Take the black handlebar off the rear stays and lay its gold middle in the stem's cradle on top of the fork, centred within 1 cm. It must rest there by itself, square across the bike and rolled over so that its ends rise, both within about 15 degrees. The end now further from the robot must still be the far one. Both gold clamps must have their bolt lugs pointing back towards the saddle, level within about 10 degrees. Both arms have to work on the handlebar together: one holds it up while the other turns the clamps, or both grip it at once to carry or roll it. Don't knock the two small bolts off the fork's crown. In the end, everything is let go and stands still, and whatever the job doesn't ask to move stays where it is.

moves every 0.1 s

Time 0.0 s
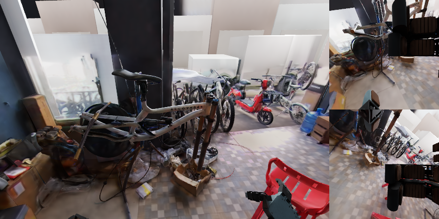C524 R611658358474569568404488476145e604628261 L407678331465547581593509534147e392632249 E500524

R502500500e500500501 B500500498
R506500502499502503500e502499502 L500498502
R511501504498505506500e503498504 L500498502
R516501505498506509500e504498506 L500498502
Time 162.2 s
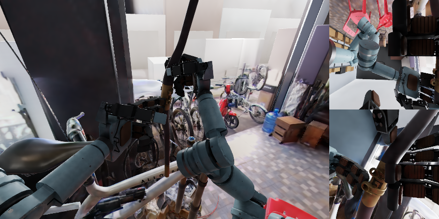C525 R498517365400501506494500400022e555600315 L495543331597501476521539590144e411593279 E485525

L503500501
L502499501
L502499501
L502500500
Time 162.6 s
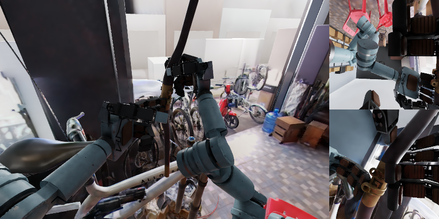C525 R498517365400501506494500400022e555600315 L495543332597501476521539589144e412593279 E485525

L502500500
L502500501
L502500501
hold
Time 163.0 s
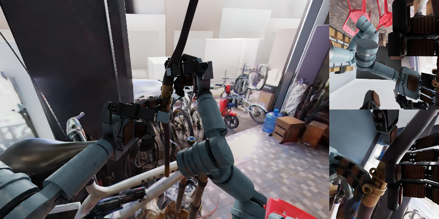C525 R498518365400501506494500400022e555600315 L496543332597501476521539589143e412593279 E485525

L502499500
L502499501
L502500501
L502500501
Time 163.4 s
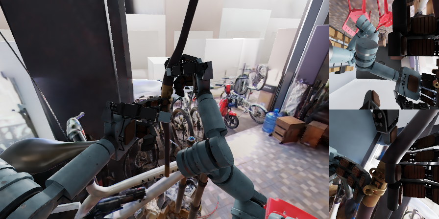C525 R497518365400501506494500400022e555600315 L497543332597501476521539589143e413593278 E485525

L502500500
hold
hold
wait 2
L495499496
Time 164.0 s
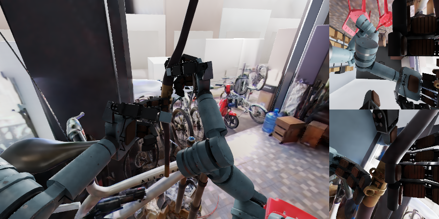C525 R497518365400501506494500400022e555600315 L497543332597501476521539590143e413593278 E485525

L491498492499500500500
L492498493
L491499496
L488500496
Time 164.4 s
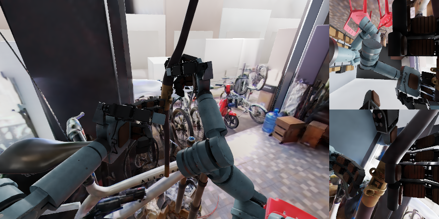C525 R497518365400501506494500400022e555600315 L494542329597501476522540589143e411593279 E485525

L487500496
L487500496
L491500497
L492501503502500500500
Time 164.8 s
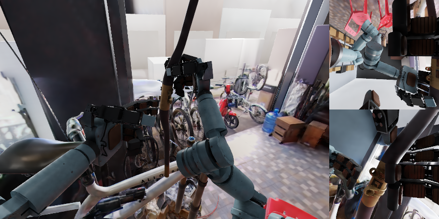C525 R497518365400501506494500400022e555600315 L488543328597501476522539589143e407595278 E485525

L490503508504500500500
L489505509504499500500
L489505509503499500500
L490505509503500501500
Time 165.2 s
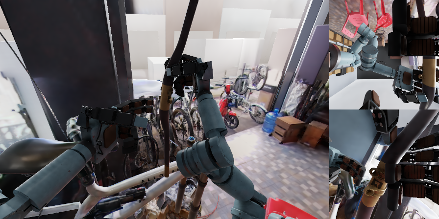C525 R497518365400501506494500400022e555600315 L484544331597502477521534592143e401598277 E485525

L490505509504500501500
L489505509503499500500
L492503506
L498503508503499500500e491500499
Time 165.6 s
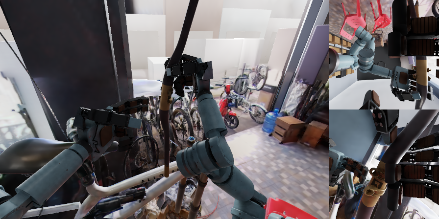C525 R497518365400501506494500400022e555600315 L481546334597503477521530593143e396600275 E485525

L500503512505500500500e491502497
L500505513505500501500
L500504513505499500500
L500505513505499500500
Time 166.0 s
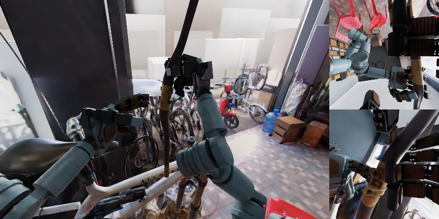C525 R497518365400501506494500400022e555600315 L481547340597505478520522596143e394601274 E485525

L500505513505500500500
L500505514505500500500
L500504508
L501502508502499501500
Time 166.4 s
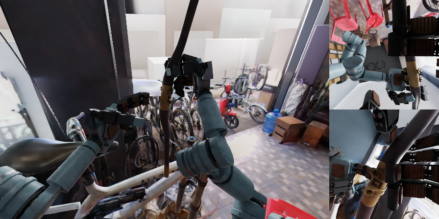C525 R497518365400501506494500400022e555600315 L481549345598507479519516597143e394603273 E485525

L501500512503499501500
L502501513503500500500
L502501514504500500500
L501500514504500500500
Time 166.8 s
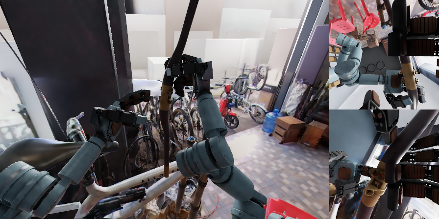C525 R497518365400501506494500400022e555600315 L481550351598509480519511598143e395603273 E485525

L502500513504500500500
L502500514503499500500
L501501512503499500500
L503500512503500500500
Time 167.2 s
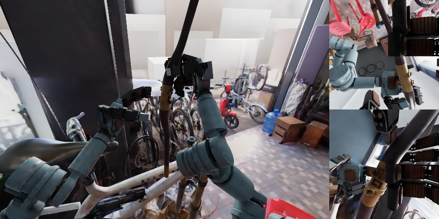C525 R497518365400501506494500400022e555600315 L482550356598510481518505598143e398602274 E485525

L505500513503500500500
L505500513503500500500
L505500512503500500500
L505499512503499500500
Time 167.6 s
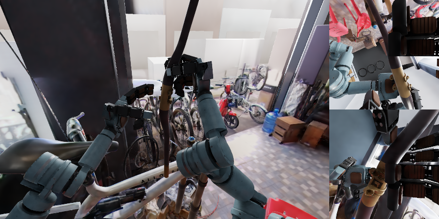C525 R497518365400501506494500400022e555600315 L484549362598511482518500598143e403602274 E485525

L505499511502499500500
L505500510502500500500
L504500507
L505500504
